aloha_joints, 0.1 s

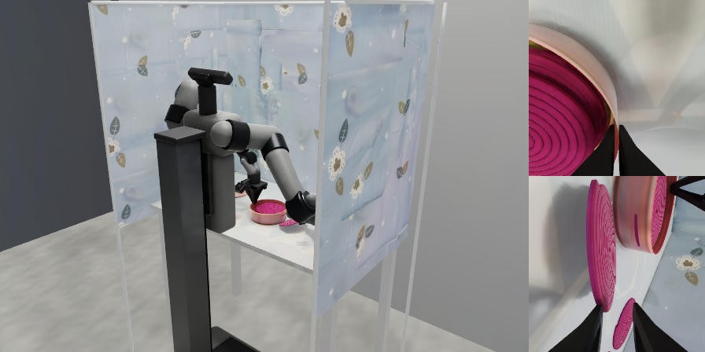R joints 16 53 2 -108 -78 -65 8, 343 -171 65, 25 85 -46, 13 44 89, 23. L joints -55 46 -82 -104 -52 -28 -56, 329 97 57, 1 -1 -100, 1 100 -1, 3. Camera -1073 -1116 852, 72 60 -34, 64 -77 0
[-0.956, 0.808, -1.438, -1.812, -0.907, -0.495, -0.977, 0.04, 0.271, 0.918, 0.039, -1.893, -1.366, -1.129, 0.139, 0.26]

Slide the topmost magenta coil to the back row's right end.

[-0.954, 0.806, -1.439, -1.815, -0.907, -0.494, -0.977, 0.00, 0.293, 0.862, 0.092, -1.897, -1.391, -1.182, 0.146, 0.27]
